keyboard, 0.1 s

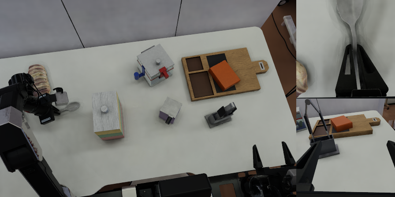R 390 786 106, -10 -1 99, 99 11 10, 97. L -353 908 257, 25 97 8, 31 0 -95, 9. Camera 922, 0 95 33, 100 0 0

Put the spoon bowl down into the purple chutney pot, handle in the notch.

L> r16 s1 x9
